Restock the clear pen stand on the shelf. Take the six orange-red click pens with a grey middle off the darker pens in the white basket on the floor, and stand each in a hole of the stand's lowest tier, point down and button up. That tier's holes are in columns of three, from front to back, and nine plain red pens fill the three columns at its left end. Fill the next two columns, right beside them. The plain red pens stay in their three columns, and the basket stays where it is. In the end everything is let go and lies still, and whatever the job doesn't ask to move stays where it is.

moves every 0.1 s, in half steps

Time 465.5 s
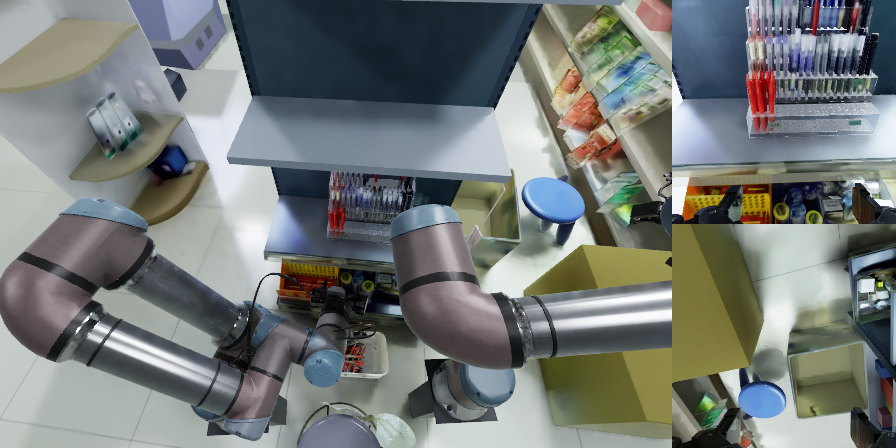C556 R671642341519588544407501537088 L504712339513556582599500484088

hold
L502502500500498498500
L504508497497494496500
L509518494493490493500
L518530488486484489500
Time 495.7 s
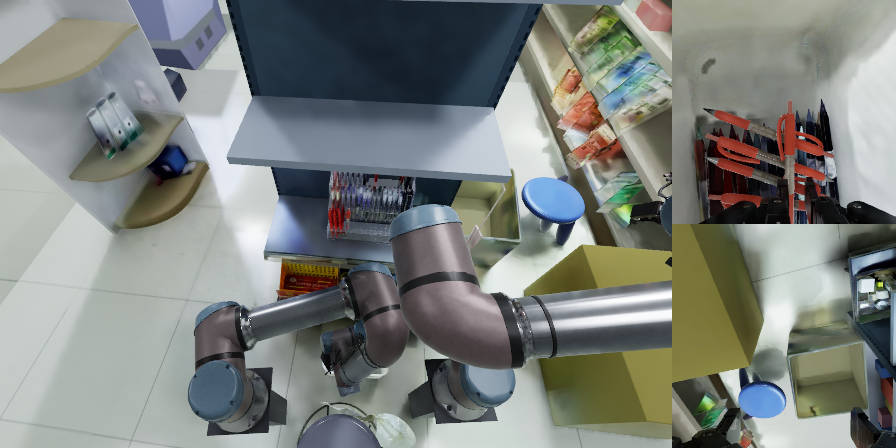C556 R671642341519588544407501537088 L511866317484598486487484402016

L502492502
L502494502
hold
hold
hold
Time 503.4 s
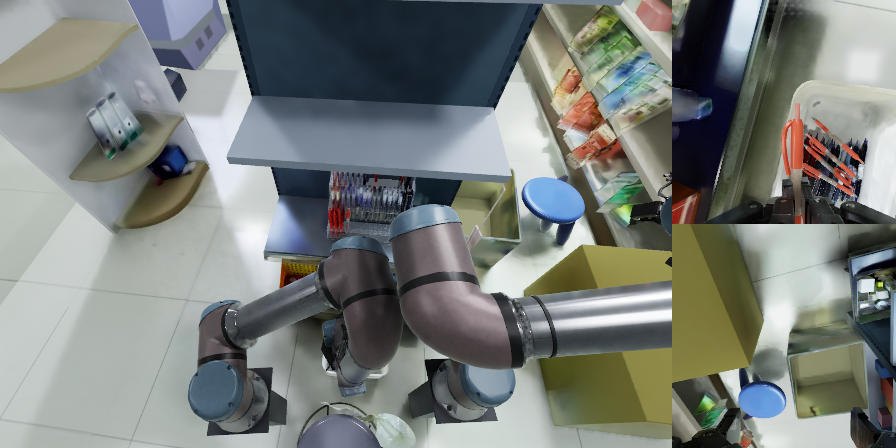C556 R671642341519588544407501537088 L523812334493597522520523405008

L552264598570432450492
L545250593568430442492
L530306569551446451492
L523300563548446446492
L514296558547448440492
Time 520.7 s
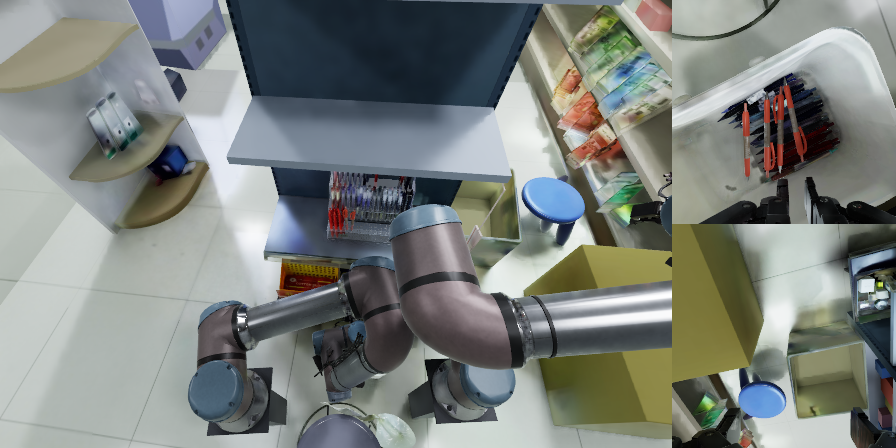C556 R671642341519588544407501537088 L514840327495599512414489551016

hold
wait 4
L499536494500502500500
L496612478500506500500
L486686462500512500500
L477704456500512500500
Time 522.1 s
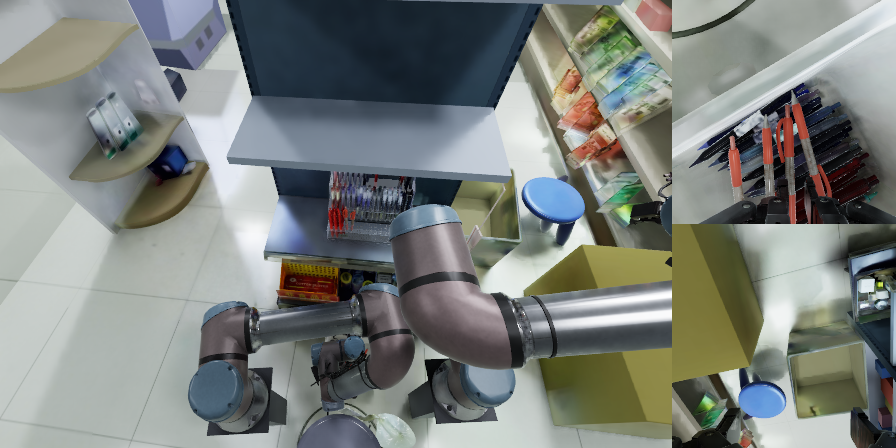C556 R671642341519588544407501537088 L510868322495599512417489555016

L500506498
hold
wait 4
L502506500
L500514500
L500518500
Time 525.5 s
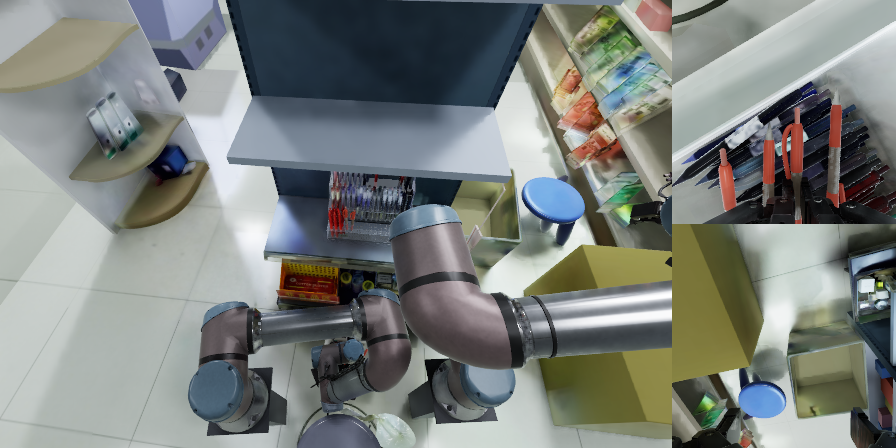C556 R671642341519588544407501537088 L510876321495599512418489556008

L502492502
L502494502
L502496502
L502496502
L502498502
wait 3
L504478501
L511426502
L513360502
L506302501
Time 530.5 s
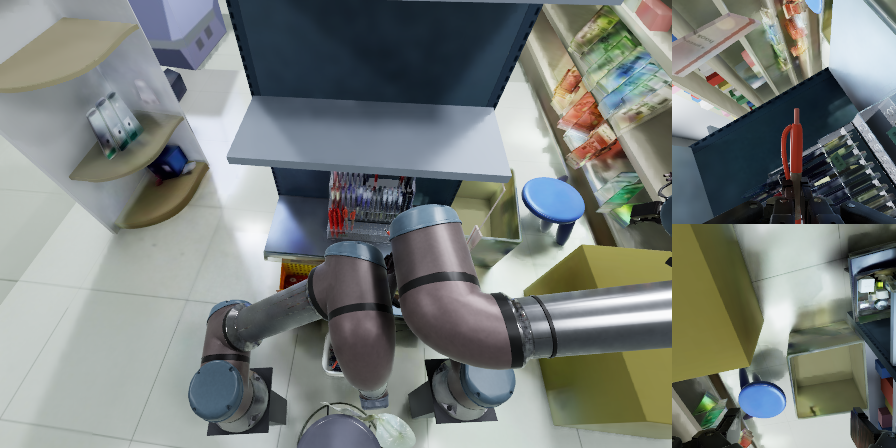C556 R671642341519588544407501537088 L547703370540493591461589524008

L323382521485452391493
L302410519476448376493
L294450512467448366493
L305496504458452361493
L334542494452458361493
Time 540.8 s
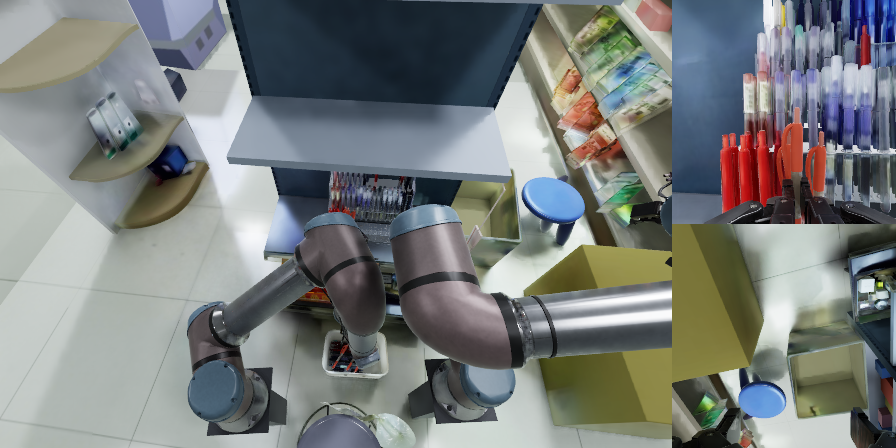C556 R671642341519588544407501537088 L509724403496507600600503503008

L500524500
L500516500500500500514
L500510500500500500508
L502504500500500500508
L502502500500500500508
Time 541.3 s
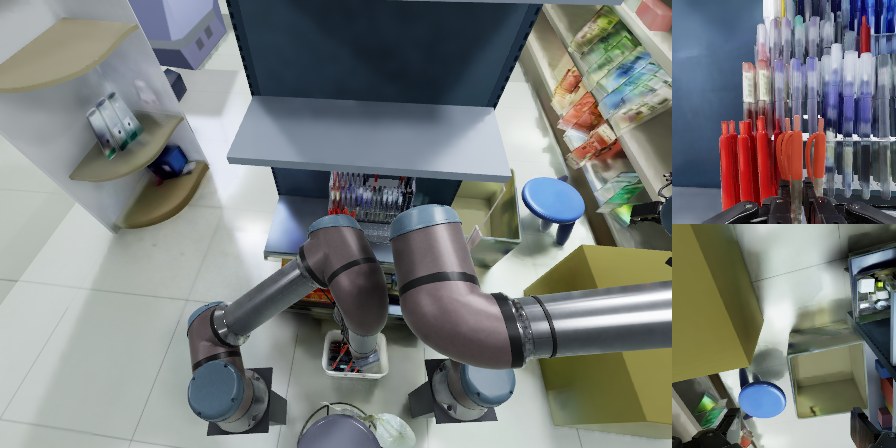C556 R671642341519588544407501537088 L509726403496507600600503503016

L503500493
L504500489
L504498481
L504496477
L501496475
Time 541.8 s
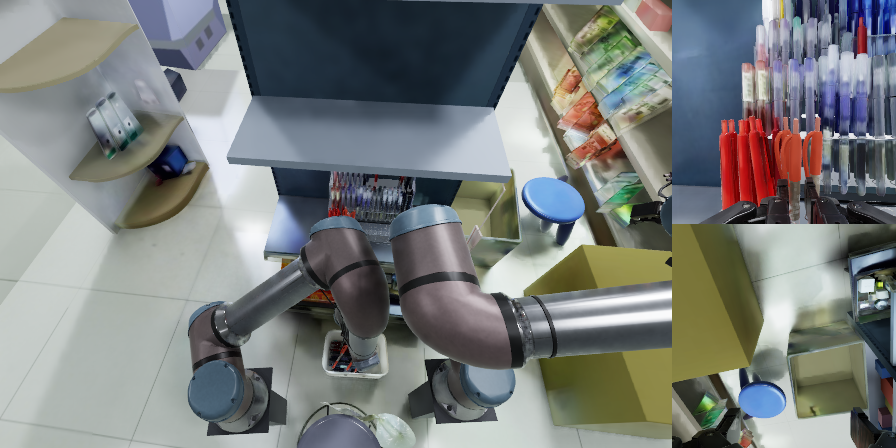C556 R671642341519588544407501537088 L510726402496507600600503503016

L503492475
L504490477
L504488479
L504490481
L504484481
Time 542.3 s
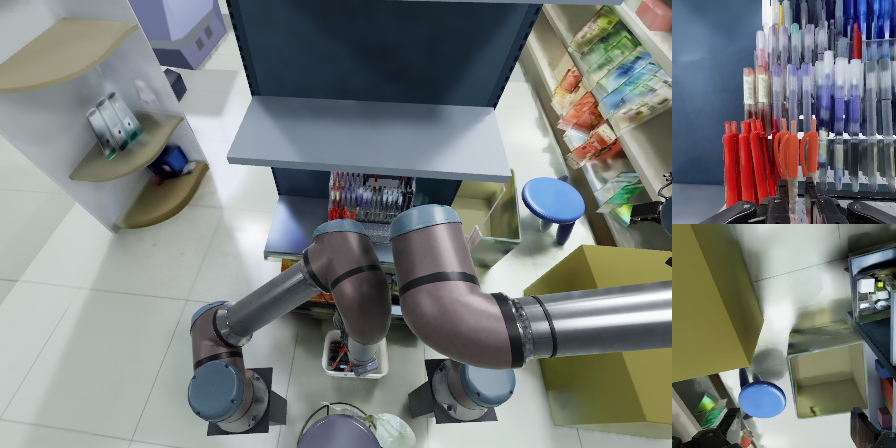C556 R671642341519588544407501537088 L510726398496507600600504503016

L506480478
L506472478
L506466478
L505472485
L504478489
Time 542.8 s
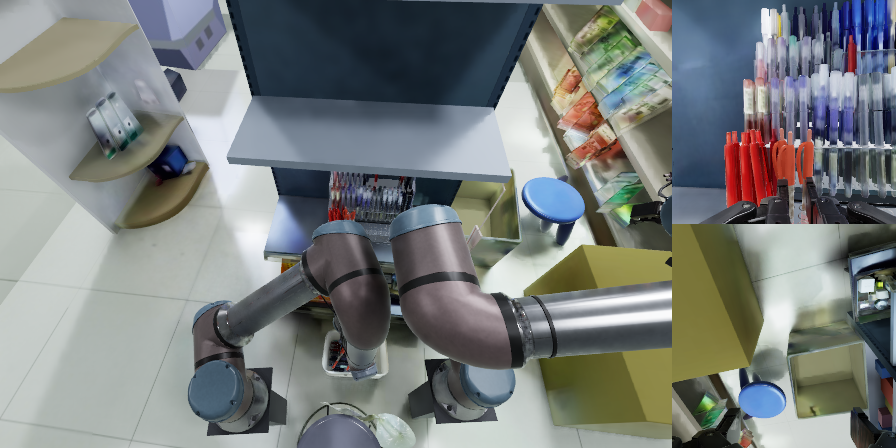C556 R671642341519588544407501537088 L511722396496507600600504503016

L501486494
L501492496
L500494498
L500496498
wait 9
L504498499
L515492493498504500500
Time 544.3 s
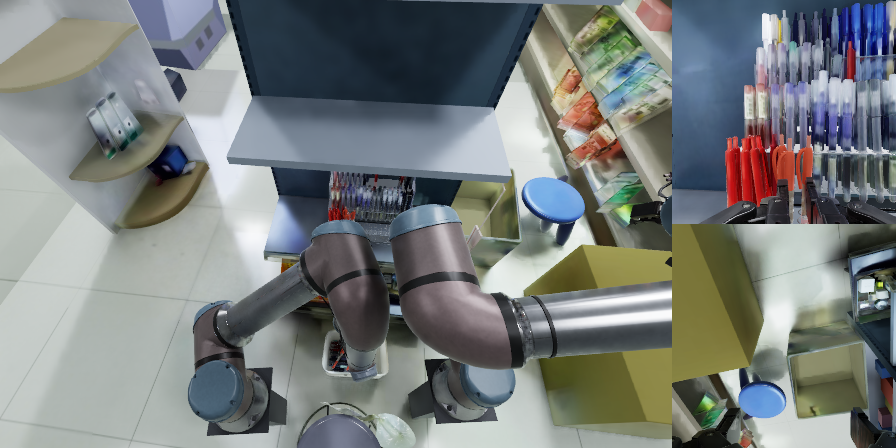C556 R671642341519588544407501537088 L511721395496507600600503504016

L532484486496508501500
L550474474492514500500
L568468462487520498500
L579464448482524500500
L583466435477526498500
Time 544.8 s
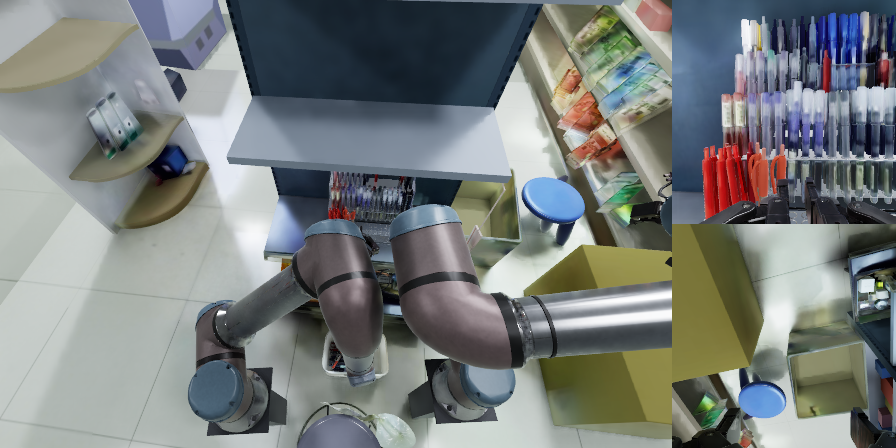C556 R671642341519588544407501537088 L519717391504512599600503496016

L580472421473526499500
L570480411469526500500
L556492401467524500500
L537506397466522503500
L518518395466518503500
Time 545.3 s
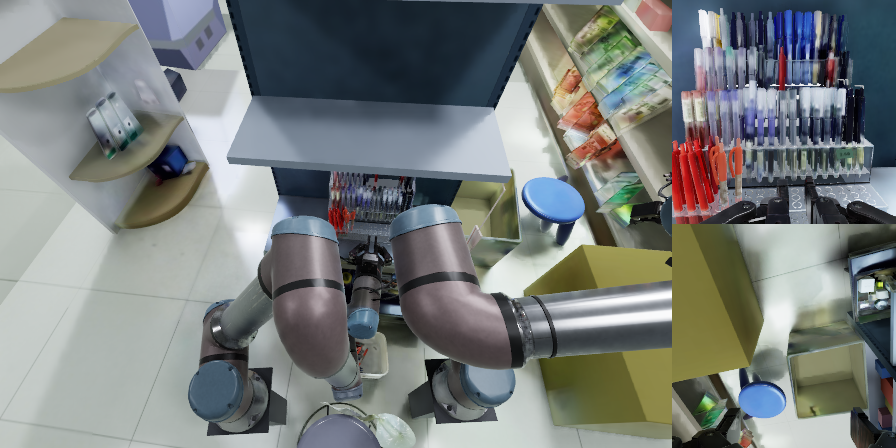C556 R671642341519588544407501537088 L529713377517527595598501482016

L498528396466516505500
L481536402467512507500
L468538412471508506500
L461540424475504507500
L462536440479502506500
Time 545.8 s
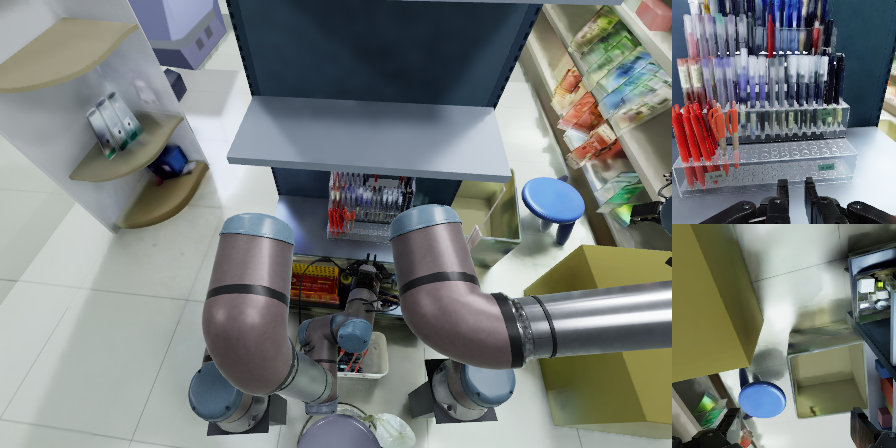C556 R671642341519588544407501537088 L528717364522541589597500476016

L467528458485500505500
L476520472491500504500
L487512484494500501500
L492506491
L497504496
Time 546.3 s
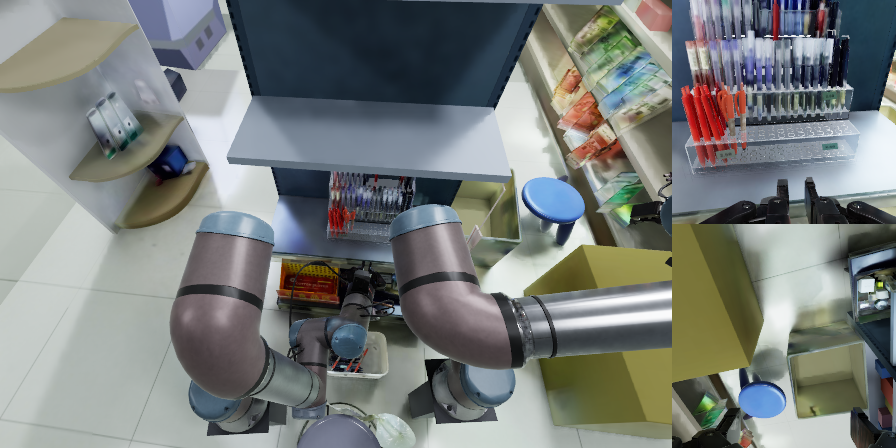C556 R671642341519588544407501537088 L524721359521547586597500476016

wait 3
L502510498498502502500
L509536494491504508500
L520578488482506514500
L529628482472510522500
L537678470461514530500
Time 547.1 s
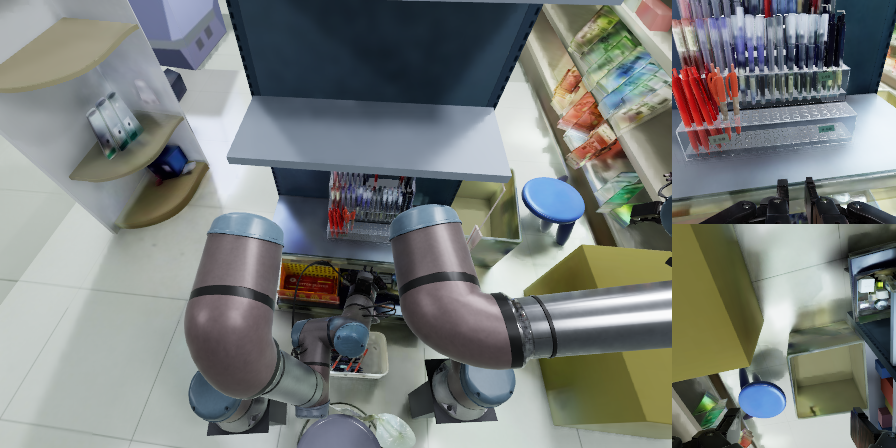C556 R671642341519588544407501537088 L525726358521551583597502474016

L539728460450520536500
L534770444439524541500
L523720453449518532500
L513744440443520532500
L500764427437522531500
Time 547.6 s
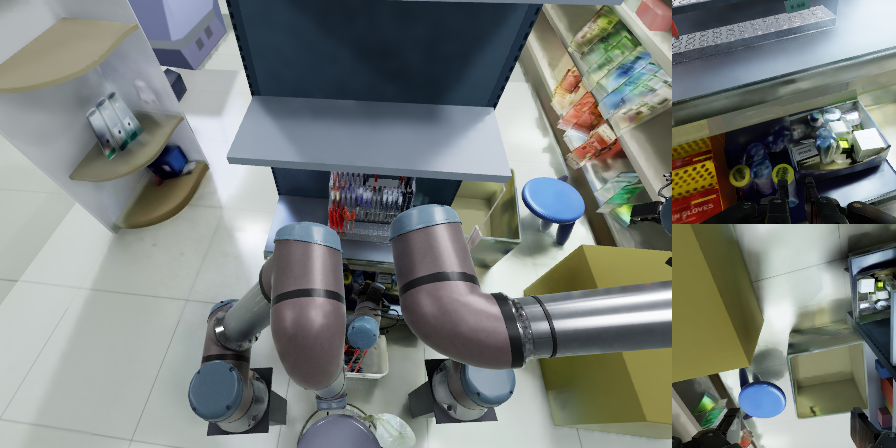C556 R671642341519588544407501537088 L530763351516577562592511462016

L496712440450518524500
L482738422442520524500
L467752407435520523500
L468702423447516519500
L455716407440518518500
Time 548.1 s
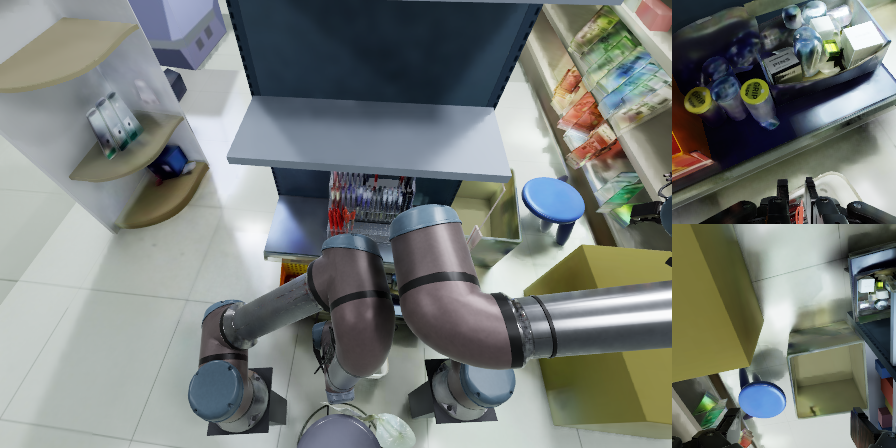C556 R671642341519588544407501537088 L528799339511593535586509450016

L443716397438518514500
L430722385433518513500
L441672406447514509500
L437658407448512506500
L438634412454510503500
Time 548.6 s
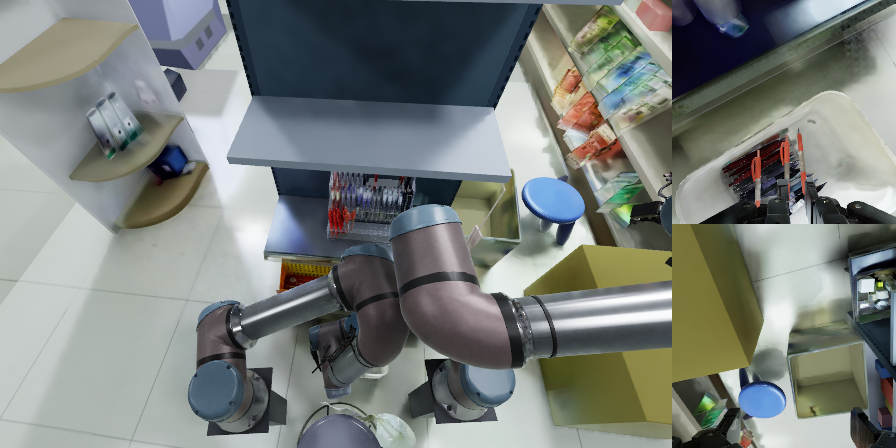C556 R671642341519588544407501537088 L520827324506600504581497442016

L441618418458510502500
L452592434467508500500
L466562454478504500500
L478536474488502500500
L487520486494502501500
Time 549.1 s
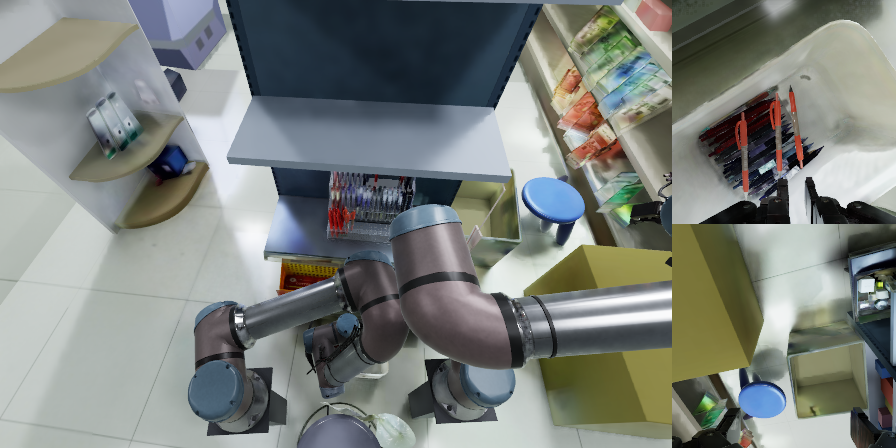C556 R671642341519588544407501537088 L513840315506599489579488440016

L493510493
L495506497
L498504498
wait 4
L500508500498504500500
L503530504501516504500
L506560509501532506500
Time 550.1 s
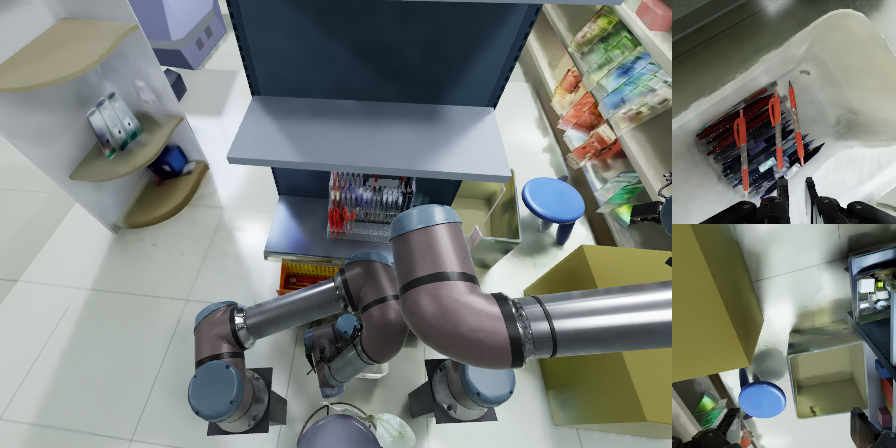C556 R671642341519588544407501537088 L513842315505599488577489438016

L509592515500552510500
L512618518501568514500
L512632520499578516500
L510632520497580517500
L508620519495572515500
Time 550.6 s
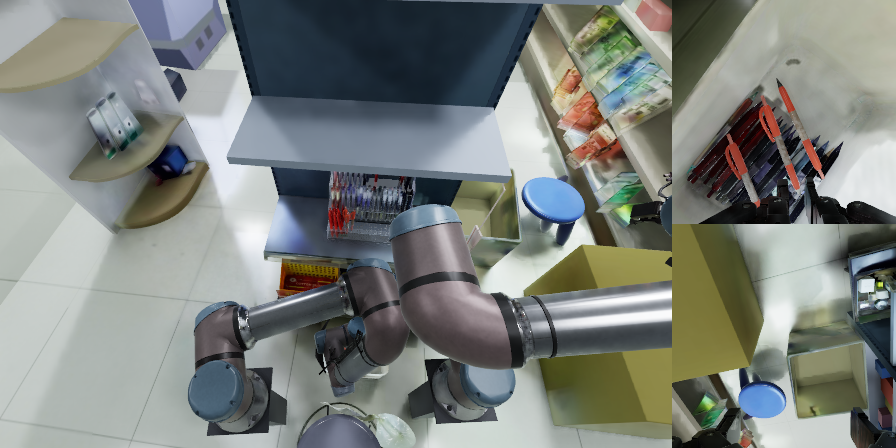C556 R671642341519588544407501537088 L515859317494599488553493416016

L505594513496558511500
L502562510495538507500
L501536506499522504500
L501518504498512502500
L500508502
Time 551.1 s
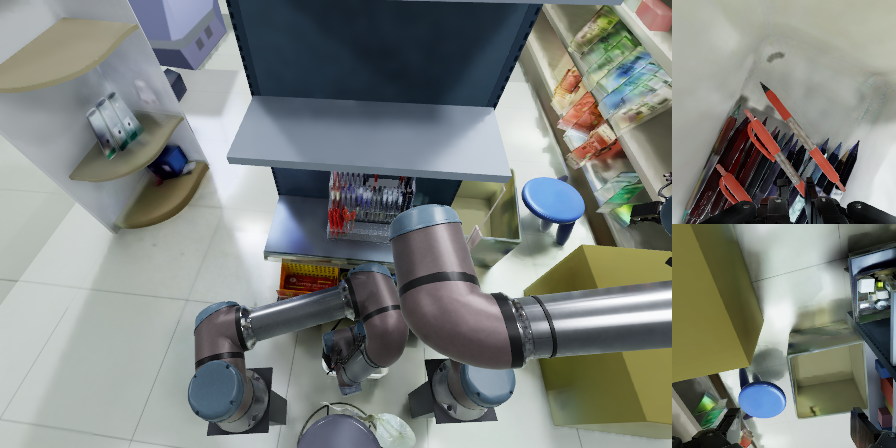C556 R671642341519588544407501537088 L515868318487598488535493407016

L500504502
hold
hold
hold
hold
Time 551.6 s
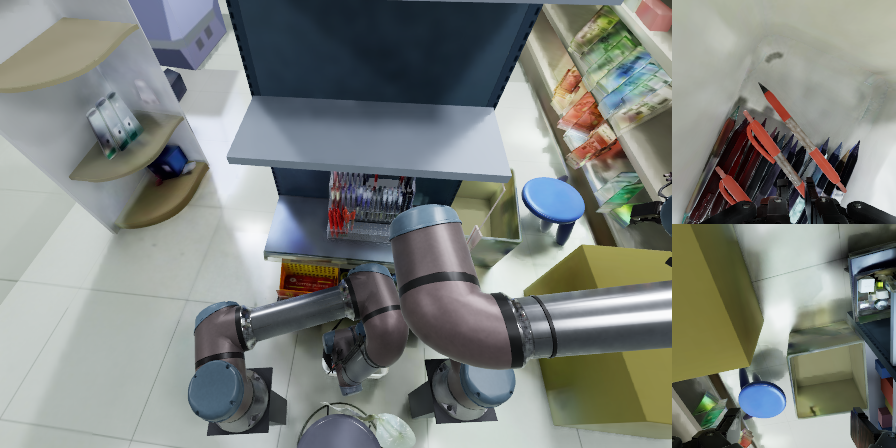C556 R671642341519588544407501537088 L515868319487598488534493406016

L498504502500498500518
L500508502500496500518
L500512500500496500518
L500514500500496500518
L500516500500498500508
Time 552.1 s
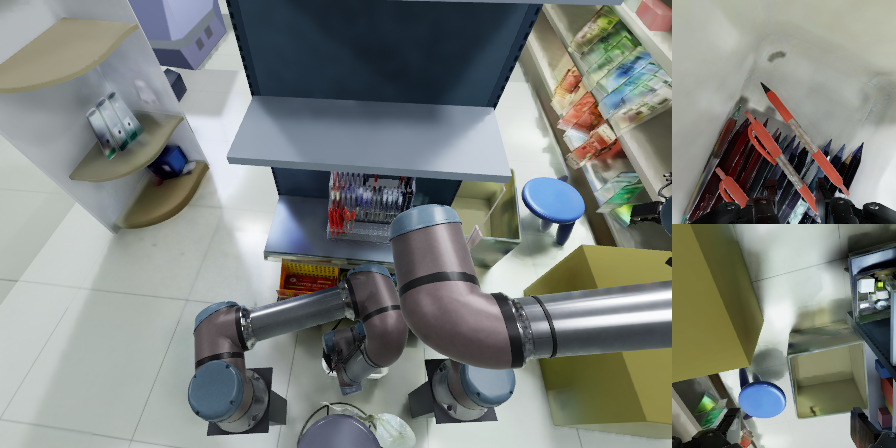C556 R671642341519588544407501537088 L515870319487598487536493407034

L502518500
L502520500
L502520500
L502518500
L500518500
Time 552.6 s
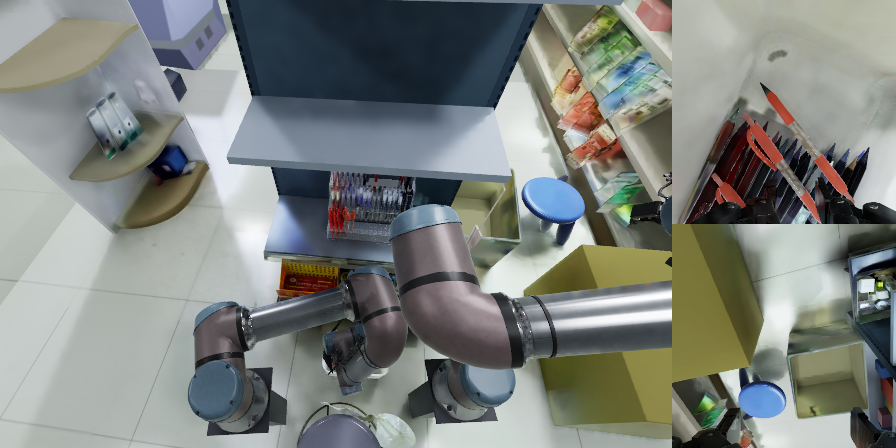C556 R671642341519588544407501537088 L515872319487598487536493407034

L500516500
L500516498
L500516498
L500512498
L500510500
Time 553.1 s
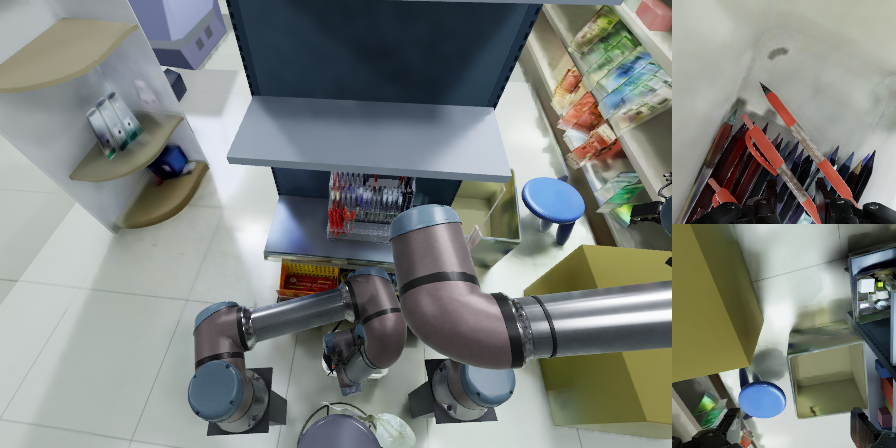C556 R671642341519588544407501537088 L515875319487598487536493407034

L502510500
L502510500
L502510500
L500508500
L500506498
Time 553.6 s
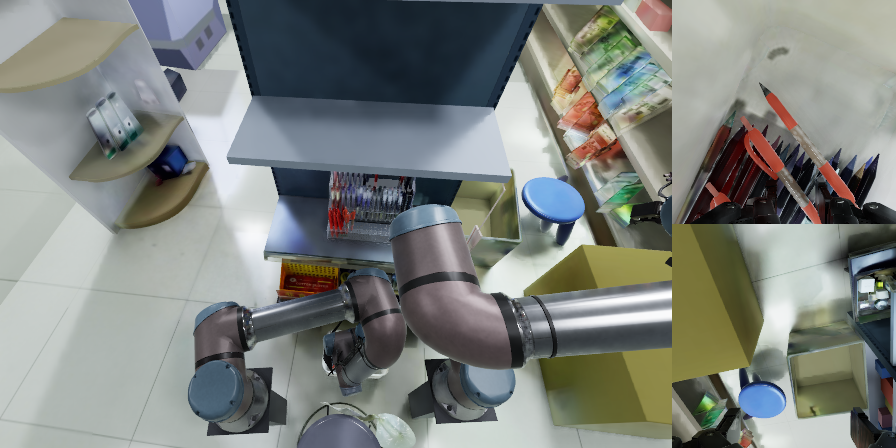C556 R671642341519588544407501537088 L515876319487598487536493407034

L500506498
L500506498
L500504500500500500467
L502502500500500500467
L502502500500500500467
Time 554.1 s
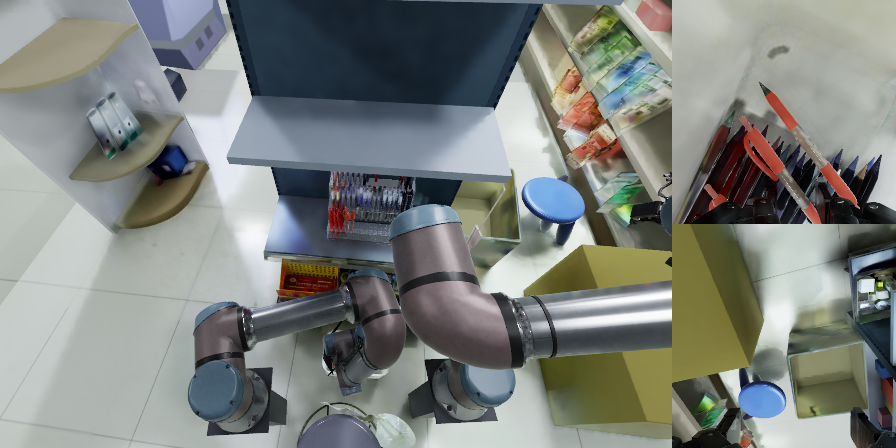C556 R671642341519588544407501537088 L515877319487598487536493407029

hold
L500500500500500500477
L500500500500500500491
L500500500500500500493
L500500500500500500493
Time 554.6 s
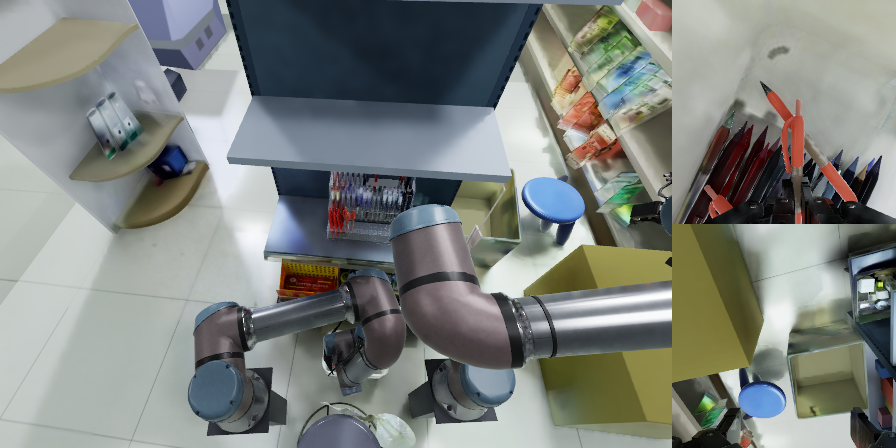C556 R671642341519588544407501537088 L515877319487598487536493407008

L500500498500500500493
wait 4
L500494500
L500488500
L500488500
L502488502
L506490501
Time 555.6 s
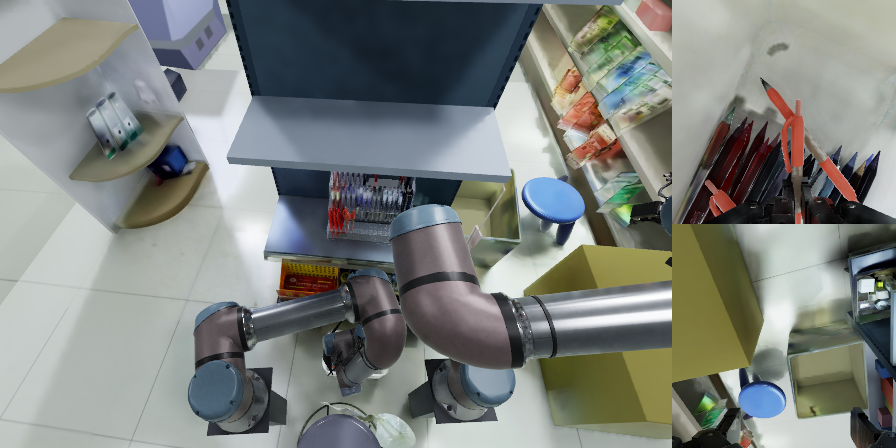C556 R671642341519588544407501537088 L515876319486598487536493407008

L504494501
L504496501
L504498501
L504498501
L504498501
L504498501
hold
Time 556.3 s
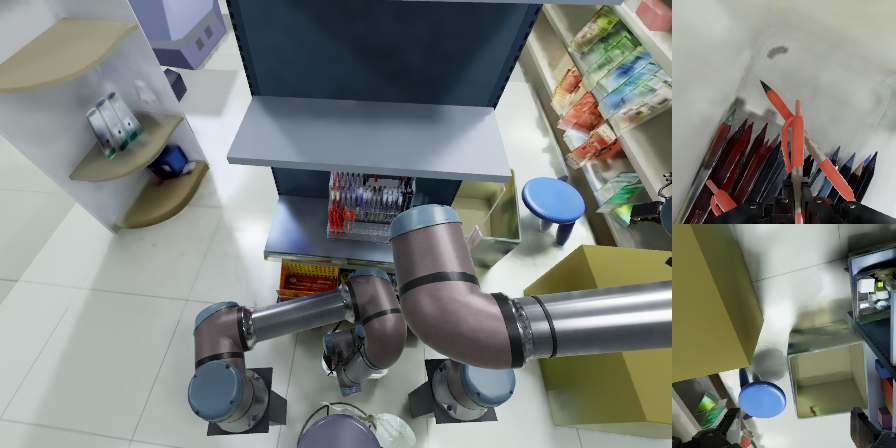C556 R671642341519588544407501537088 L515876319487598487536493407008

hold
L504480501
L509428502
L511362502
L504304501
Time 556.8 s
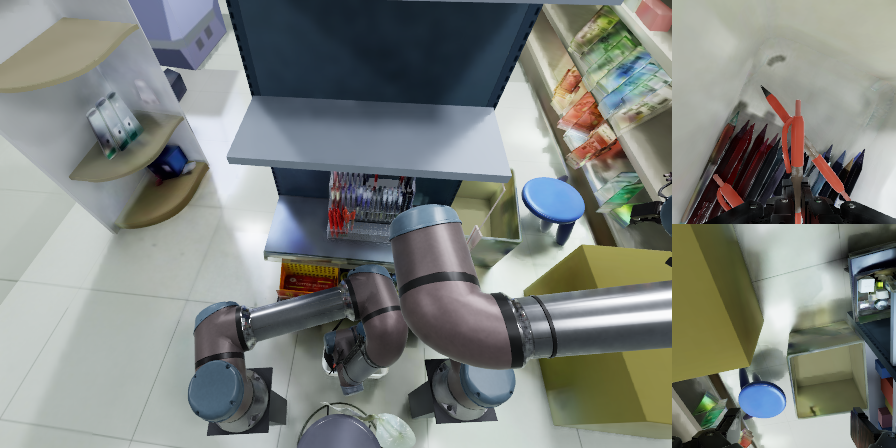C556 R671642341519588544407501537088 L517868319487598487536493407008

L496280499
L487304496
L485360497
L487414496
L491456498
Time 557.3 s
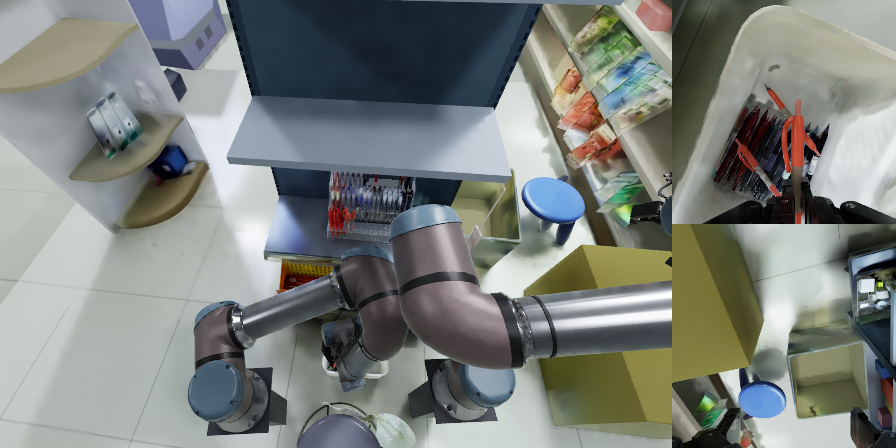C556 R671642341519588544407501537088 L516842319487598487536493407008

L494478499
L496492499
hold
L500506500
L500508500
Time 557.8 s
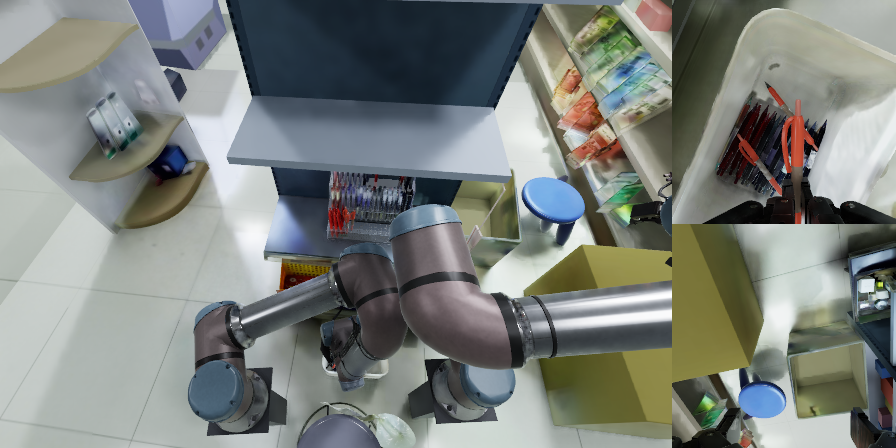C556 R671642341519588544407501537088 L515840319487598487536493407008

L500508500
L500508500
L500508500
L500510500
L500510500
L500510500
L503502505504498499493
L510484518512496500493
L524452538524490497493
L539412562538484495493
L555366583551476490493
L565322601564466483493
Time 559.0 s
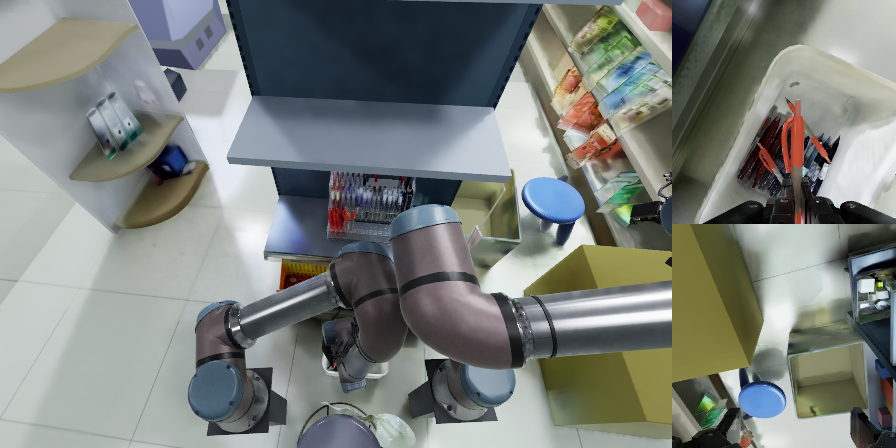C556 R671642341519588544407501537088 L519830325489599501542505409008

L572278614575458475493
L557318591560466476493
L554288595565462469493
L547262595570458460493
L535304575557466466493
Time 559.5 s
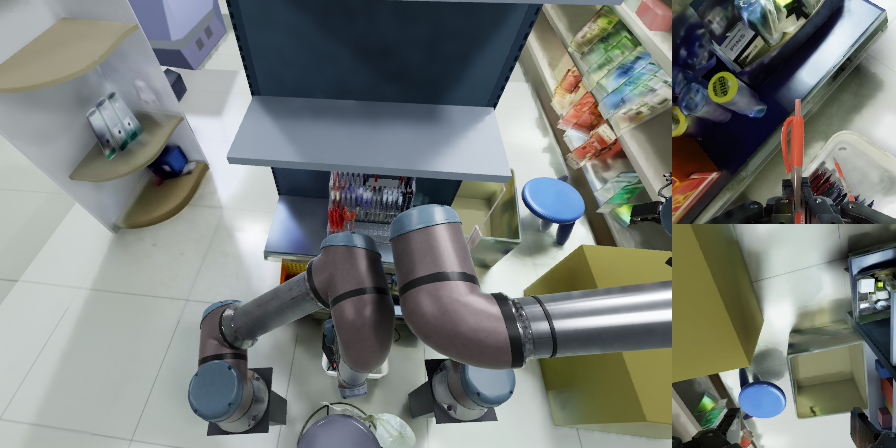C556 R671642341519588544407501537088 L528799340499594534561527425008

L530270578560460455493
L519246578564456444493
L512294561550464453493
L502268561554462444493
L487258556553460439493
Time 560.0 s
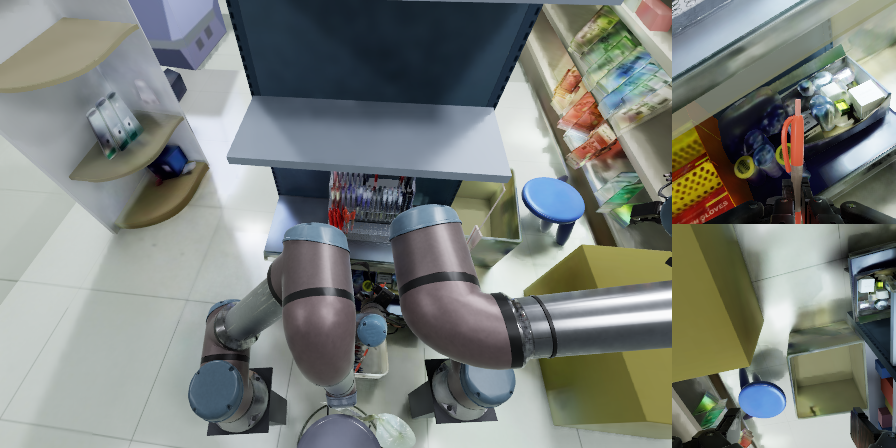C556 R671642341519588544407501537088 L531765351511578561581529449008

L474242554556458432493
L475296540542468445493
L468306535540470443493
L465328527535474448493
L464346523531476451493
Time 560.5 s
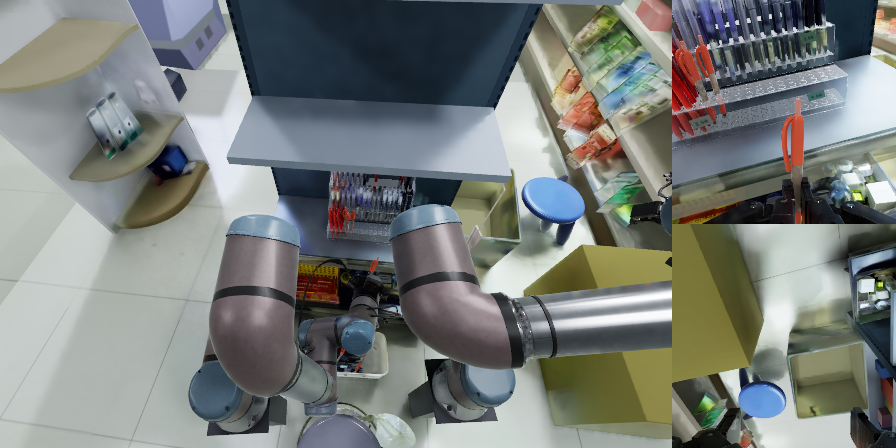C556 R671642341519588544407501537088 L527734357519557580594512469008

L469378518525482460493
L478418511517488472493
L487452507509494484493
L495476503504496491493
L498488502
